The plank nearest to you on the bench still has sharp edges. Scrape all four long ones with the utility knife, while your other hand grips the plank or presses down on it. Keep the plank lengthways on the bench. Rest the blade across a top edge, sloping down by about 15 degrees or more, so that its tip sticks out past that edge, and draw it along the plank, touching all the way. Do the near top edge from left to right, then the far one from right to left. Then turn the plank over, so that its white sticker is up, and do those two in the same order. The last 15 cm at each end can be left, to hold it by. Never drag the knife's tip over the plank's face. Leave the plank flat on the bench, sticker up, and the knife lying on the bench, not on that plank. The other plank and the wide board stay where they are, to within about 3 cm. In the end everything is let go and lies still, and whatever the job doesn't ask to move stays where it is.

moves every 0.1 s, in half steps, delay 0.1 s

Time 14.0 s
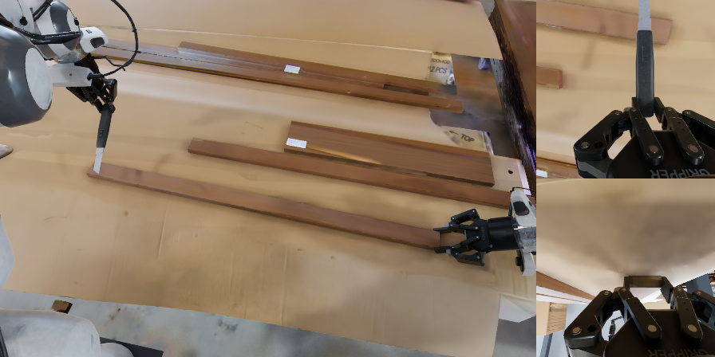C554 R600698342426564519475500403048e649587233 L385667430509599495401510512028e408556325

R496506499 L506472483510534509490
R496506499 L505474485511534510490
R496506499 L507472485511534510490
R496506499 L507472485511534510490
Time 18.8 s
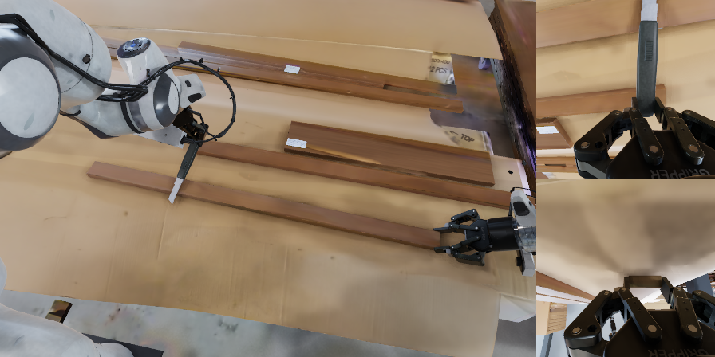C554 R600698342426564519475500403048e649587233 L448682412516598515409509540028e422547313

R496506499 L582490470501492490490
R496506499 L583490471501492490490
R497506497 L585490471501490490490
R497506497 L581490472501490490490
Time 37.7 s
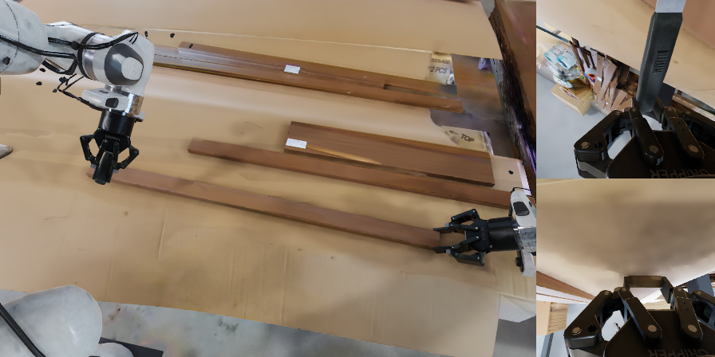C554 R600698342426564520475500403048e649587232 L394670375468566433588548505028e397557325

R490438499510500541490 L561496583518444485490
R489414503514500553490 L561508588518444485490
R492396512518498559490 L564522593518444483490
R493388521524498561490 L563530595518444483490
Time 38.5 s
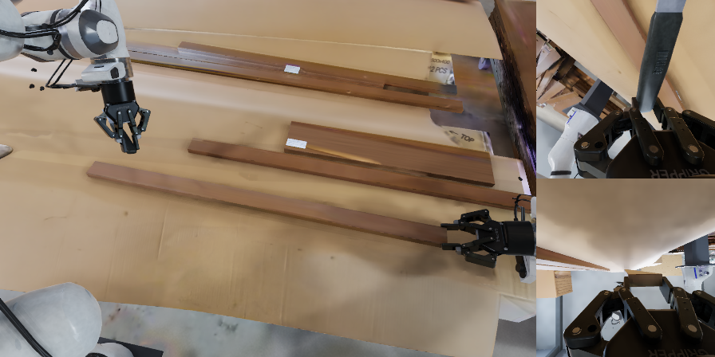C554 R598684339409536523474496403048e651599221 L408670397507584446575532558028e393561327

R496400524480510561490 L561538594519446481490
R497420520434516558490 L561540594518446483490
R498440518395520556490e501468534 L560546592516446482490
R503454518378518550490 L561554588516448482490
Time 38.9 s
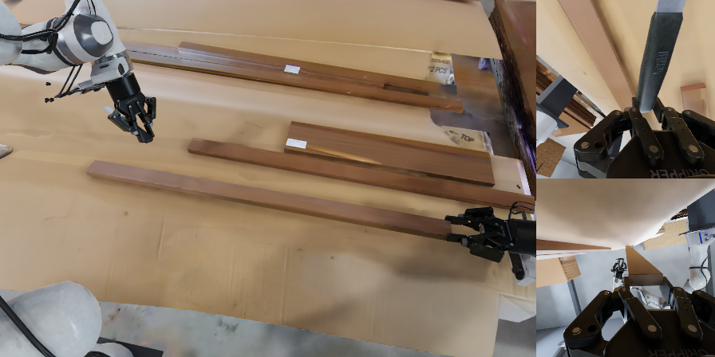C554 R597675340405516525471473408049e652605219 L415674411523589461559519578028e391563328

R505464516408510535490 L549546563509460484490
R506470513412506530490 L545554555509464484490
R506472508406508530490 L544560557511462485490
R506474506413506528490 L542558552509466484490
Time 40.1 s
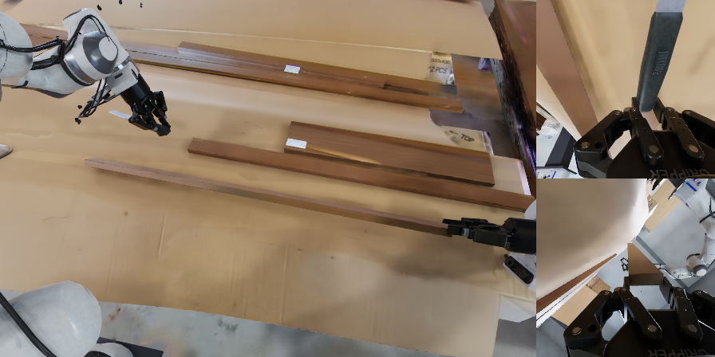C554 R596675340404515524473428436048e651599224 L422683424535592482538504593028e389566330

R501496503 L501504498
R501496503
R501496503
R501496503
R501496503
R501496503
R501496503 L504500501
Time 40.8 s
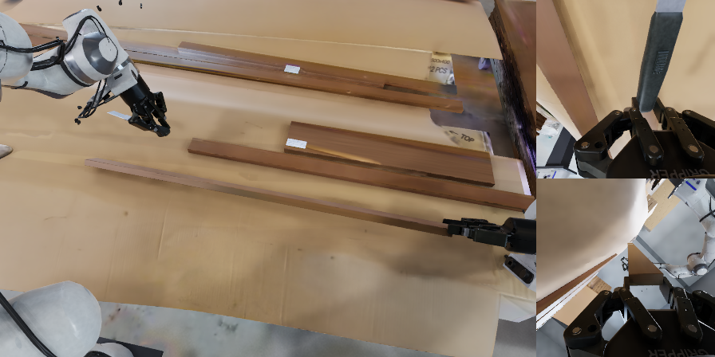C554 R596675340404515525473428437048e651599224 L422683424535592481537504593028e389566330

L504500501
L504500501
L503500503
L503500503
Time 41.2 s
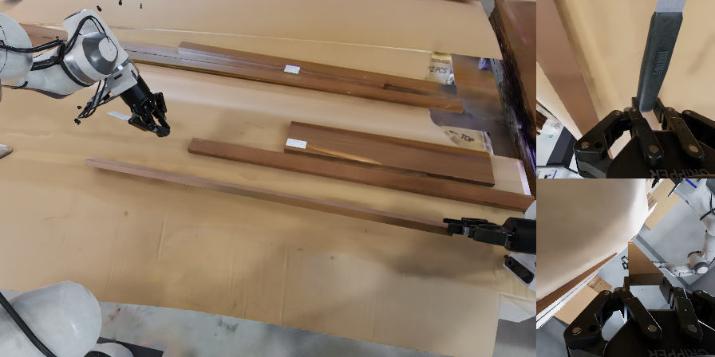C554 R596674341404514525473427437048e651599224 L422683423535592481538505593028e389566330

R500498500495500503490 L517514512499492491490
R500496500491500503490 L531526521497486484490
R500494500484500505490 L534550532501482485490
R500494500481500506490 L529566541504480489490
R500494500486500504490 L520558540506482494490
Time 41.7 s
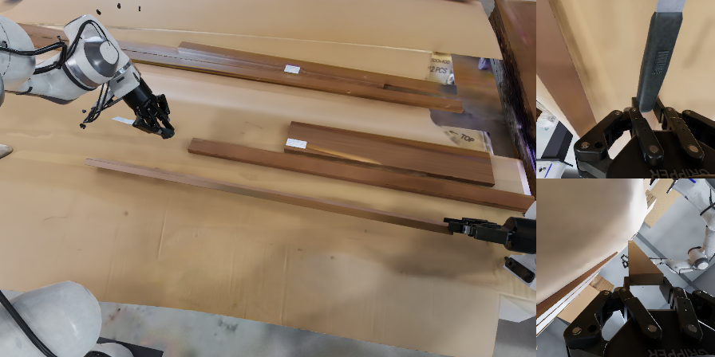C554 R597674341404513526473424441048e651598224 L425686424541589482533504594028e389568331

R501494498486498504490 L516554535506484496490
R501492498485498506490 L513546532505488497490
R499492497488498504490 L508528528504490499490
R499492497486498504490 L507524523502492501490
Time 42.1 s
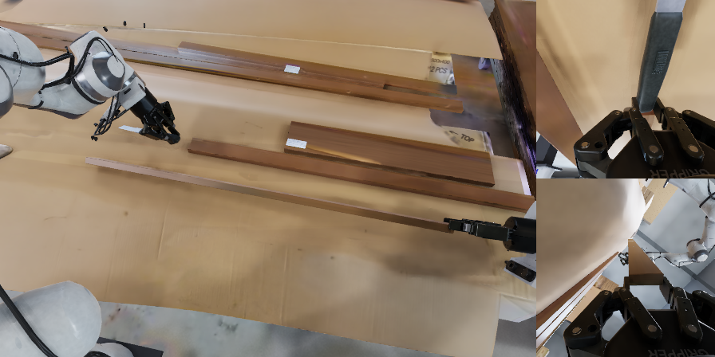C554 R597674341404513527475419447048e651597225 L427694426544589485529501596028e387573334

R499490497485498506490 L505522523502492501490
R501488498484498505490 L506518521502492501490
R501486498481496506490 L504514520502492501490
R501484498481496506490 L504508520502494501490
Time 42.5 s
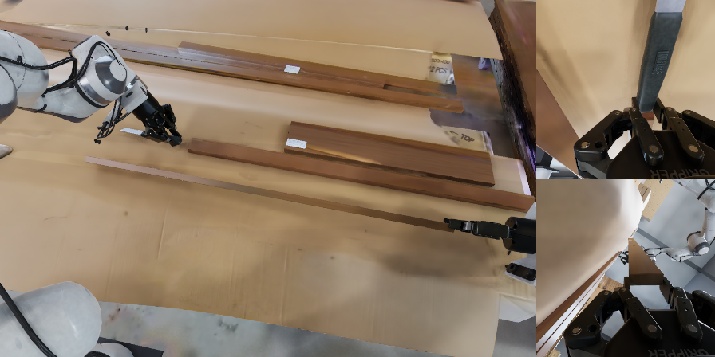C554 R597674342405512527476414455048e651596226 L427697427545588486528501596028e387575335

R501482498481496506490 L502506520501494503490
R500480500483496507490 L503504518501494503531
R500476500483496507490 L503504518501494503530
R502474501483496507490 L501506515507496517531
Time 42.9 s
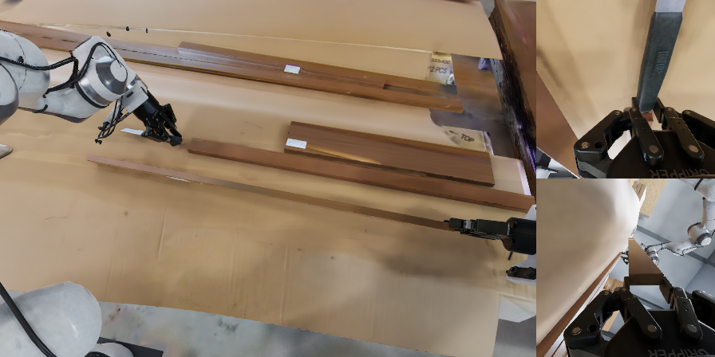C554 R597674341405512528478409465048e651595227 L427697428545588486527501596032e388575336

R500472500483496507490 L499508510510496533521
R500472500483494507490 L497508503511500548507
R500472500483494507490e497490508 L492500491513502557500
R500472500485494508490e497492508 L489488482514504559500
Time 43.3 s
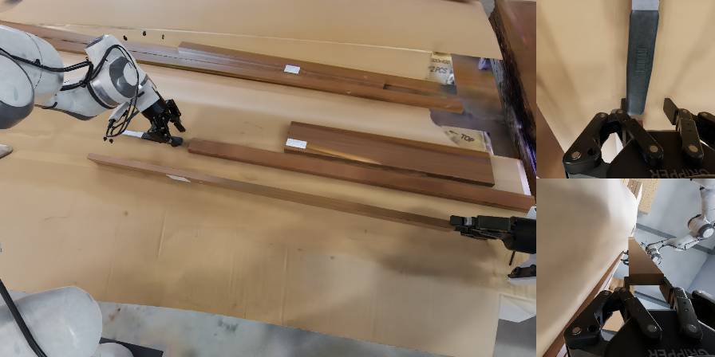C554 R597673342405512528481405475048e650593228 L428700432533594492524500597058e393575337

R500472500484496510490 L482488473513504561500
R502470501484496510490 L476486471514502559500
R501468503484496510490 L473486472514502559500
R499466502484496510490 L473484472515502558500
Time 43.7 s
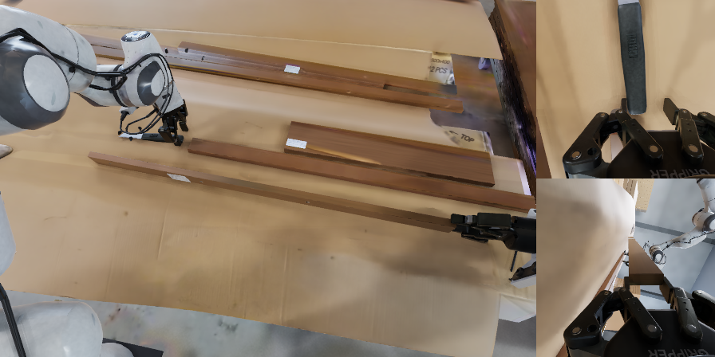C554 R597673342405512528483403485048e650592228 L429701433505600498524500597058e407570336

R499466502484494510490 L473484474515504558500
R498466499484494511490 L475484475515504558500
R498466499484494511490 L474486477515504558500
R498466499485496512490 L474486477513502557500
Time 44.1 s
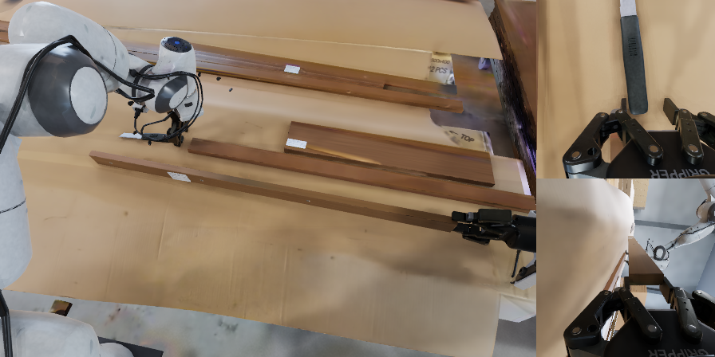C554 R598672342405512528486401495048e650590229 L428700433477597506525500597058e420568335

R500464500485496512490 L472486476513502557500
R497466501491494510490 L473488480508502540500
R497466501497494509490 L475494485504502525500
R496468501501492509490 L470498488500502513500
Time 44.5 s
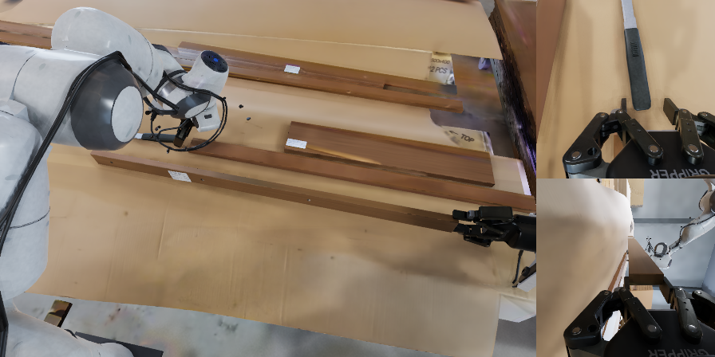C554 R598672342405512529488401504048e649588230 L429699431455588512525499597058e431569332

R496468499504492508490 L465498492499500508500
R496468499504492508490 L467498491499500508500
R497468501504492508490 L473500491499502508500
R497472503504494506490 L482500490
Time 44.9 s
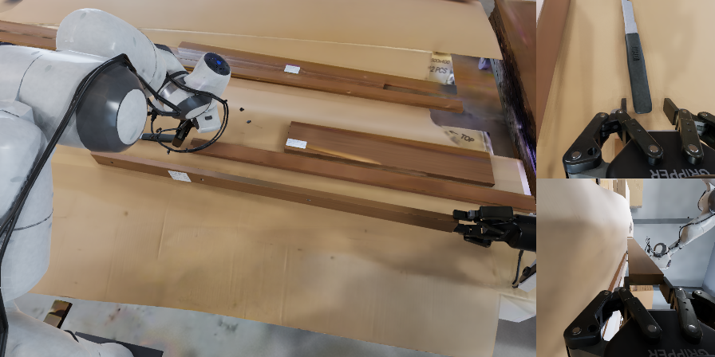C554 R598671342405511528489401504048e649588230 L427699431452587513525499597058e432569332

R498478506503496505490 L489502490
R499486504 L494500492
R499492502 L497498495
L501496498
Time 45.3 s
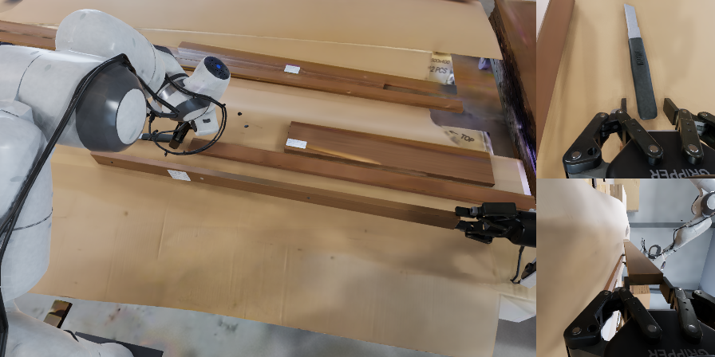C554 R598668342404509525491400503048e649588231 L425699430450586513526500597058e432569332

L503494499
L503494499
L503494499
L503494499
L503494499
L501496498
L501496498
hold
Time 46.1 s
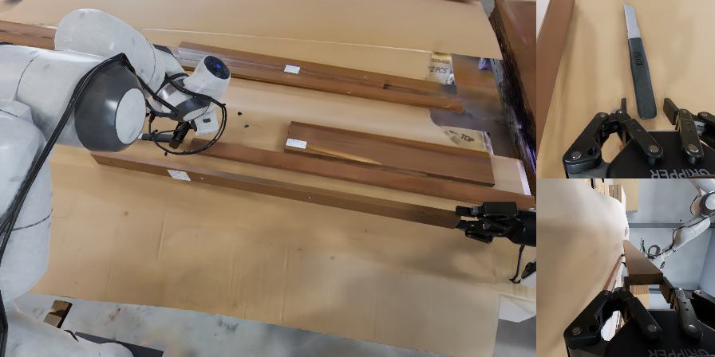C554 R598667342404509525492400503048e649588231 L425699430450586513526500597058e432569332

hold
hold
hold
hold
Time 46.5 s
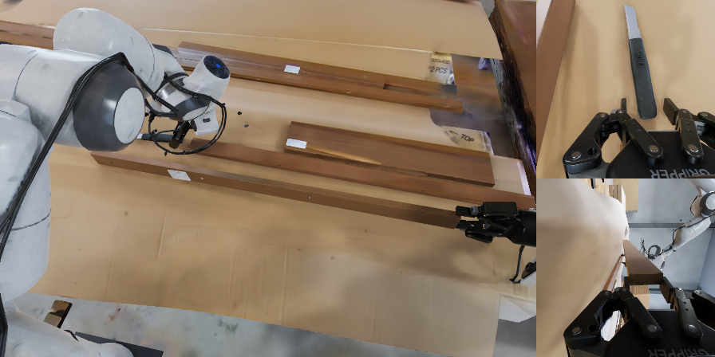C554 R598667342404509525492400503048e649588231 L425699430450586513526500597058e431568332

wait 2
R500502500458506511490
R500502500415510522490
R498502499381512530490
R497502497365510533490
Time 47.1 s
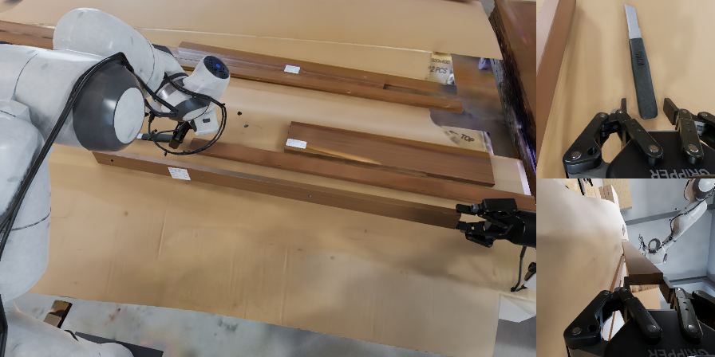C554 R598667343404506527501404527048e649587232 L425699430450586513526500597058e431568332

R497498495361506532490e467426561
R499496496357504531490e463424561
R502498494358502529490
R501504490356502528490
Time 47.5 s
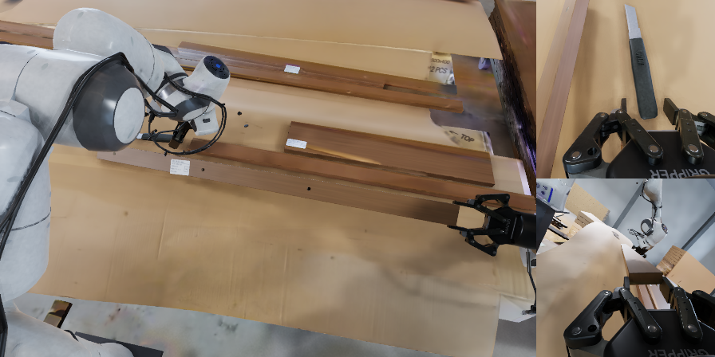C554 R597667344405502530525449582048e647583237 L425699430450586513526500597058e431568332

R499536477395500505490
R498562468436498483490e461434540
R496580461465498465490e464440526
R496592456477500456490
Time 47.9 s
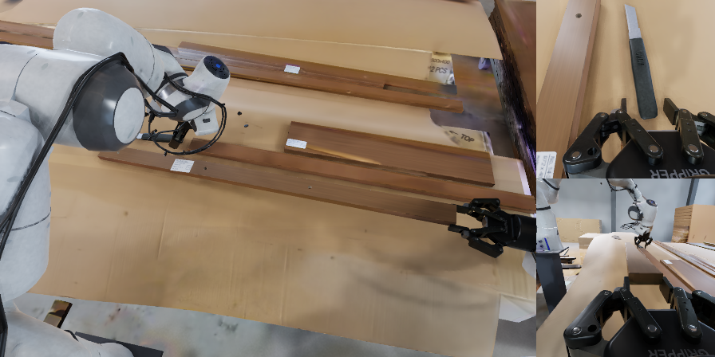C554 R598671343405507532531498595048e645578242 L425699430450586513526500597058e431568332

R497598453482500454490
R501592454485500455490
R506574462490498461490
R511564468492496461490
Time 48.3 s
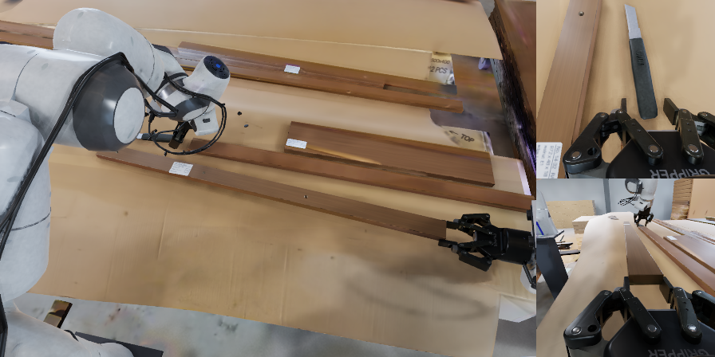C554 R595683339408521534535504593048e643576242 L425699430450586513526500597058e431568332

R515558473493496464490
R516554476495494465490e475462519
R518542478496494467490
R519538481497494470490
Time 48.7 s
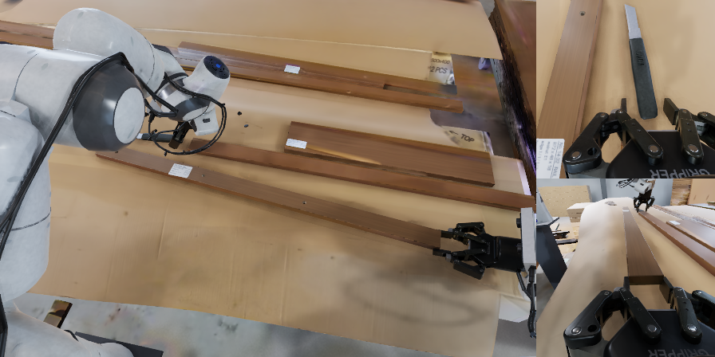C554 R594690337411530534537504593048e643574243 L425699430450586513526500597058e431568332

R519532481499494472490
R521532482499494472490
R521528482498494474490
R521530482498494474490
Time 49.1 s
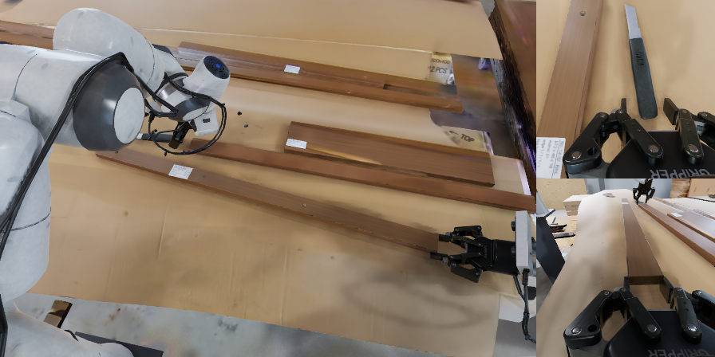C554 R594693336413534535538504592048e643574243 L425699430450586513526500597058e431568332

R521530480498494474490
R521528482498492474490
R522522484499492477490
R522516484499492478490
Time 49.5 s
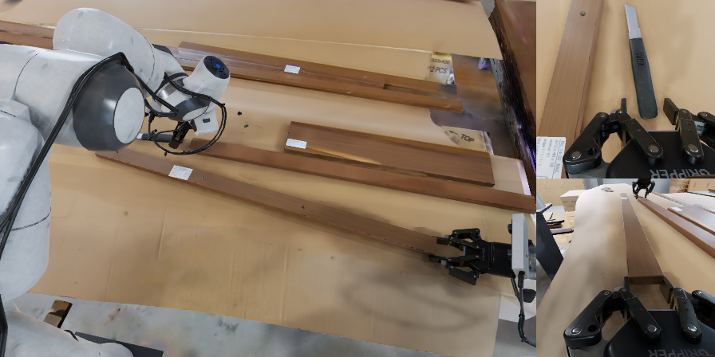C554 R594696335414536535539504592048e643574243 L425699430450586513526500597058e431568332

R521514486501492479490
R521512486501492479490
R521512486501492479540
R522510484500492481540
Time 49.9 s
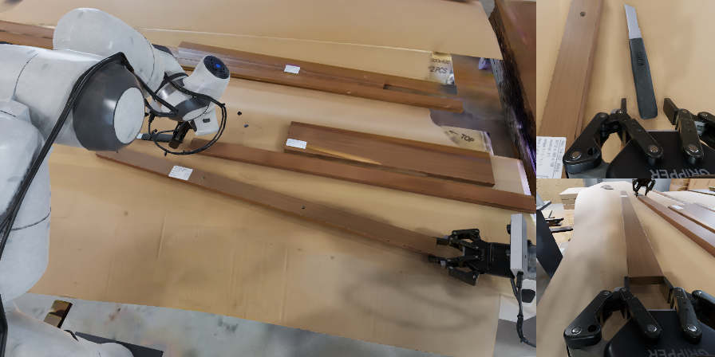C554 R594696335414538535539503592048e642574243 L425699430450586513526500597058e431568332

R520506485499492485540
R515502488499494489534
R509502490500496494522
R502502494501498498510
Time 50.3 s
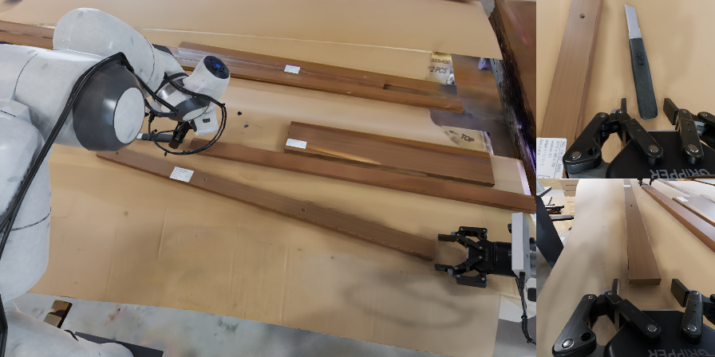C554 R597697334417545532536500593083e639570245 L425699430450586513526500597058e431568332

R499504497
R497504501
R499504504
R498502506
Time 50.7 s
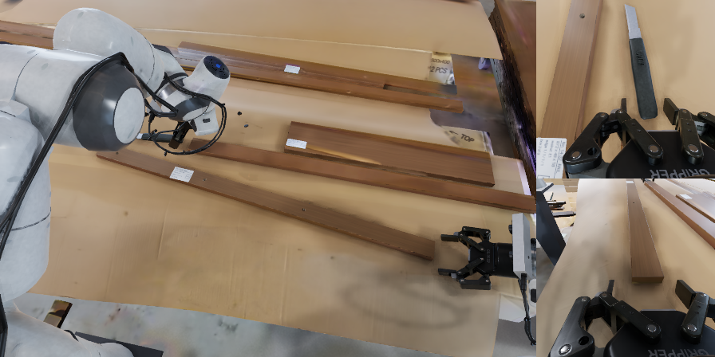C554 R597697333417546531535500594088e638568246 L425699430450586513526500597058e431568332

R497502508
R497500508
R497500508
R499500508
R502500507
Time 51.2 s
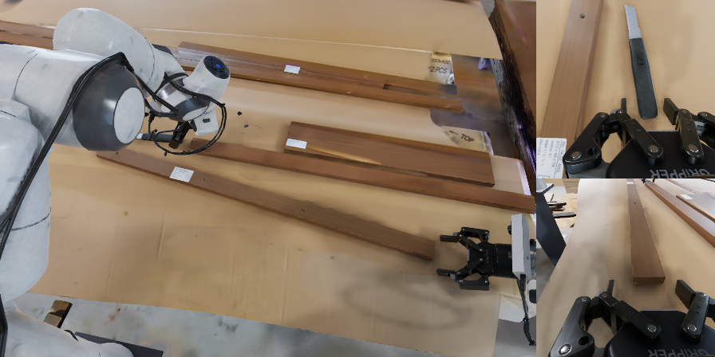C554 R596697333417545531535501594088e639569246 L425699430450586513526500597058e431568332

R506498508
R506498506
R505498504
hold
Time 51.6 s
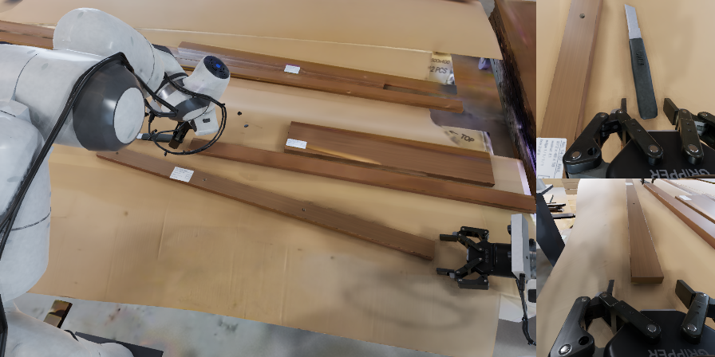C554 R597698333416545532536500593088e639570246 L425699430450586513526500597058e431568332

hold
hold
hold
hold
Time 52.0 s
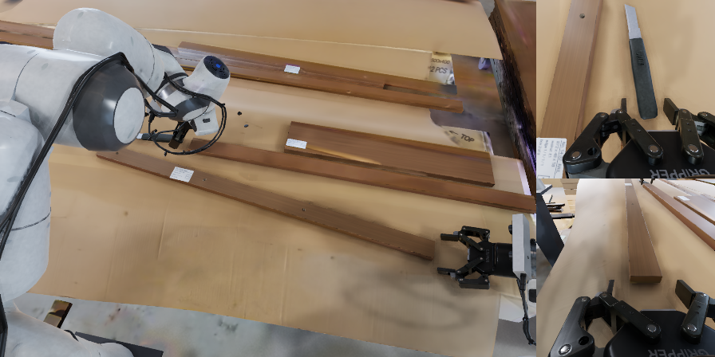C554 R597698334417545532536500593088e640570245 L425699430450586513526500597058e431568332

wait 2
R493498502 L502500501500496500500
R488498504 L502500501500492500500
R483498507 L504500501500488500500
R479498508 L508500503501486498500
R477500507 L511504504499484497500
R476502509 L511506504499484496500
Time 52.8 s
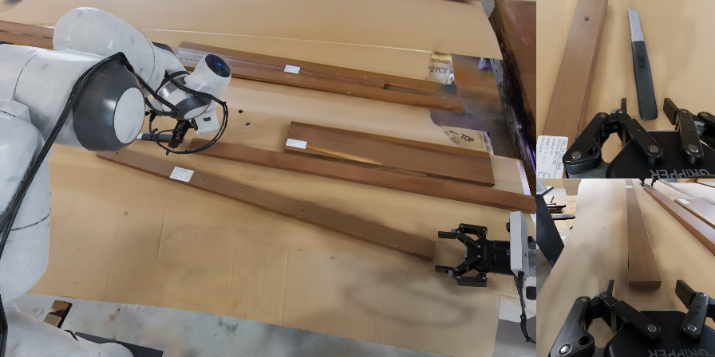C554 R595696335416544532535499594088e640570245 L424697430449585511522500597058e431568332

R478502510 L513510504499484496500
R477504511496504499500 L513514504499482496500
R482504509496504499500 L511518504497486495500
R487506508494506498500 L513520506497490495500
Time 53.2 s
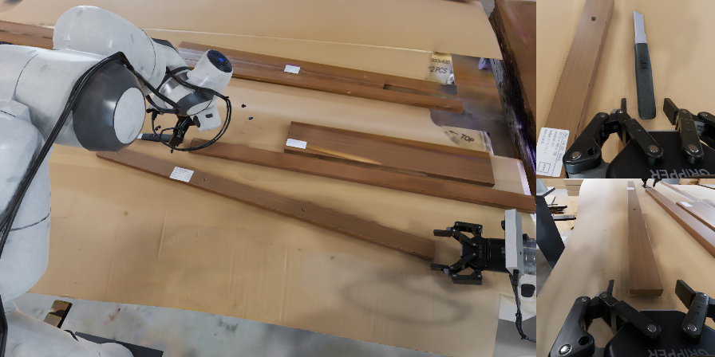C554 R592696336415543531534498594088e640571246 L425696429448585509517500599058e432568332

R492506506494506498460 L513524506497492495460
R494506506494506498460 L511524506499494496460
R494506506494506500460 L511526506499494496460
R494506506494506500460 L508524507499496497462
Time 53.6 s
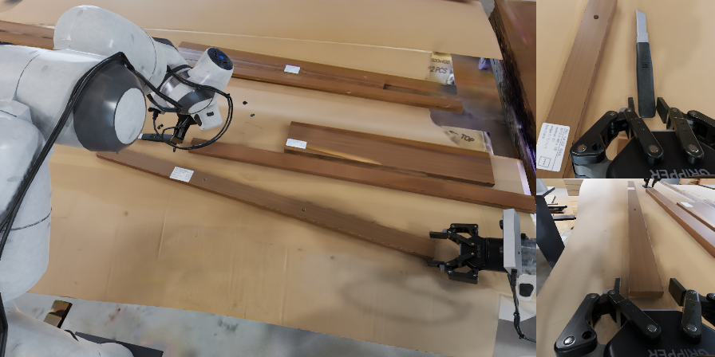C554 R592696336416543531534498594065e640571246 L425696430448585507514500599032e432569332

R494504504494504498460 L507520504499498497474
R495504503496502499460 L505520504499500497474
R495504503496502499460 L505520504499500497474
R496504501496502499460 L505520504
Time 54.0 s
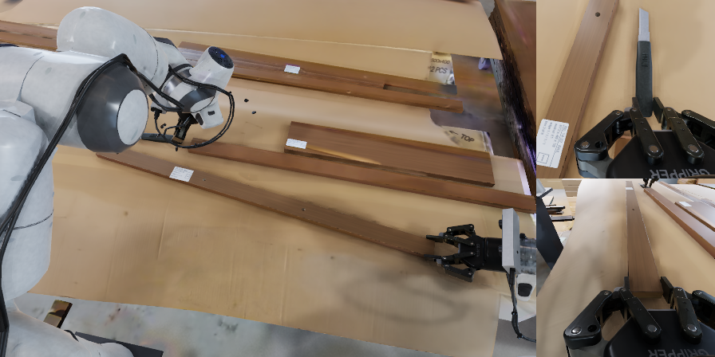C554 R591696336416543532535499594048e640571246 L426696430448585506512501599026e432570333

R498504499 L505520504
R501504498 L505520504
R501504498 L505520504
R501504498 L505520504
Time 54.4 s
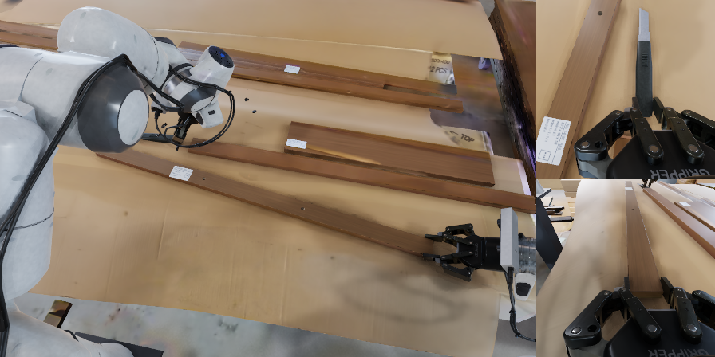C554 R591696337416543532536499593048e640571246 L426696430448585505512501599026e432570333

R501504498 L503496505501500496490
R501504498 L501472504
R501504498 L491444508503490492490
R501504498 L480416510503482491490
R501504498 L470404509503480491490
R501504498 L458396507504472489490
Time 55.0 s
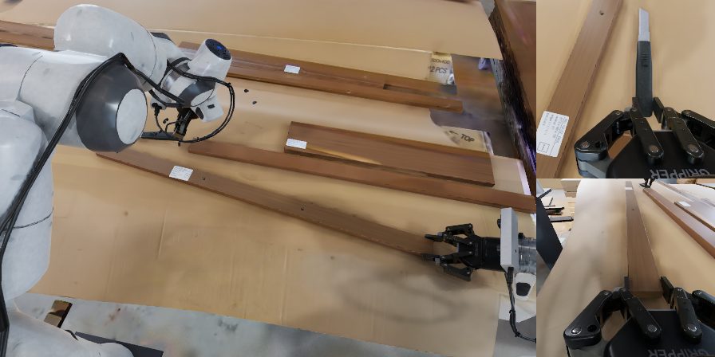C554 R591696337416543532536499593048e640571246 L425693432451587503505499600026e431569333

R501504498 L451396503505466485490
R501504498 L447404501506460483490
R501504498 L444412503506456483490
R501504498 L446422503508454484490
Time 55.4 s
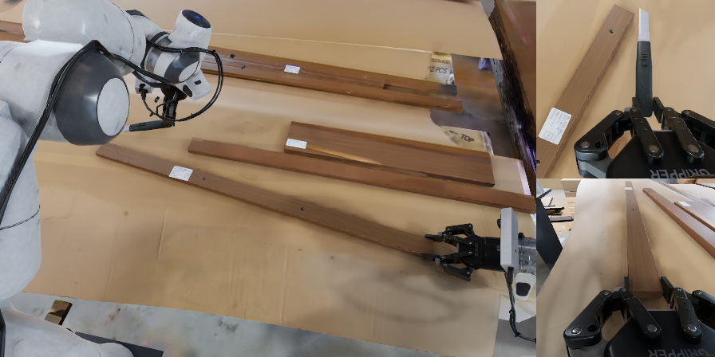C554 R591696337416543532536499593048e640571246 L419681434457590497487497599026e426566331

R501504498 L448430506508454484490
R501504496 L449438506508454484490
R501504496 L449440506508452484490
R501504496 L449442506508452484490
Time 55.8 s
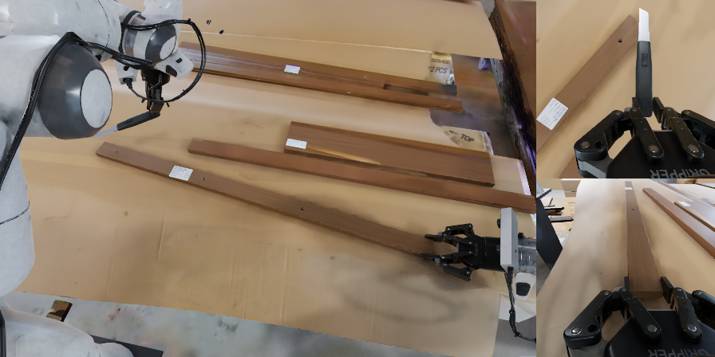C554 R591696337416543533536499593048e640571246 L411674436467594491463496593026e421565332

R501504496 L449444508508452484490
R501504496 L446448510508452484490
R501504496 L446452510508452484490
R501504496 L460462506506466489490
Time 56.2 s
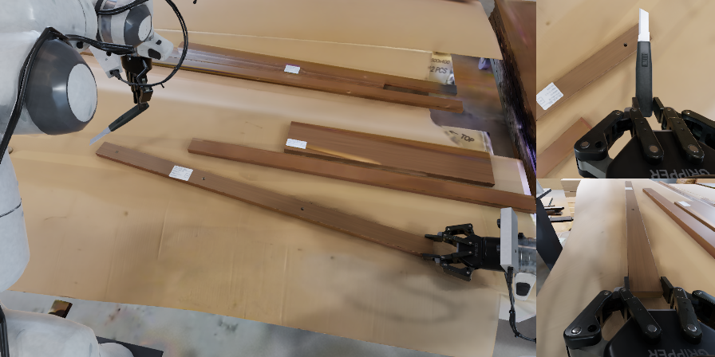C554 R591696337416543533536499593048e640571246 L404669438479597487442498581026e416565332

R501504496 L464466507505468491490
R501504496 L470470507505470491490
R501504496 L470470507505470491490
R501504496 L473474506504478495490
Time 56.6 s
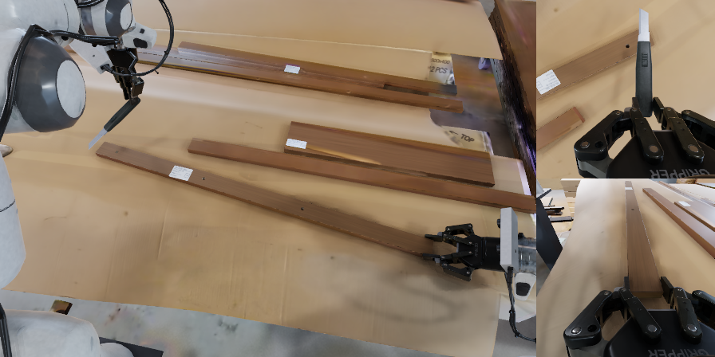C554 R591696337416543533536499593048e640571246 L399666439487598487429500570026e412565333

R501504496 L473478506503482497490
R501504496 L475480504501482496490
R501504496 L477480505502482494490
R501504496 L475480506502480494490
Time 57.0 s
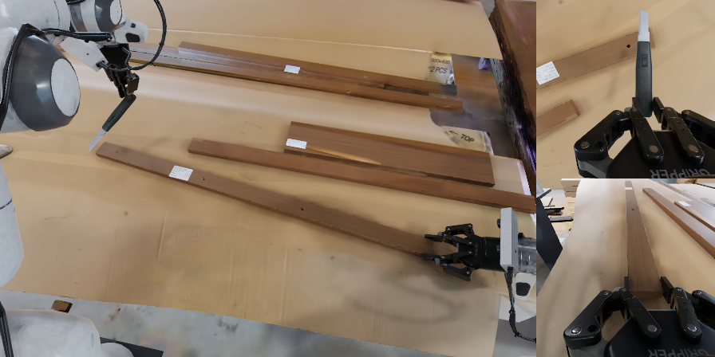C554 R591696337416543533536499593048e640571247 L397665440491599487423501563026e410565333

R501504496 L470480507504480495490
R501504496 L473480506503482497490
R501504496 L478482503503488499490
R501504496 L484482503502492501490
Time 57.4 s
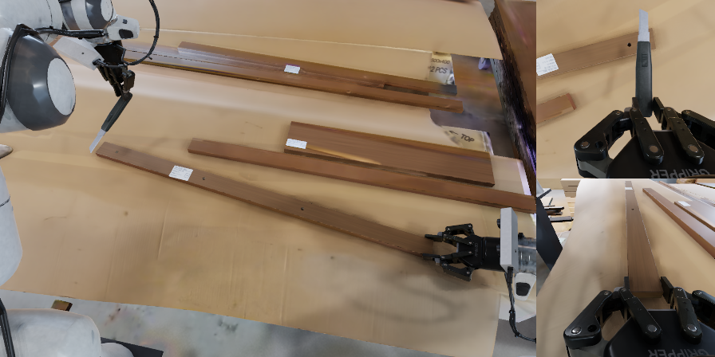C554 R591696337416543533536499593048e640571247 L394664441495599488418503557026e409565333

R501504496 L489484501
R501504496 L491484501
R501504496 L491484501
R501504496 L491484501
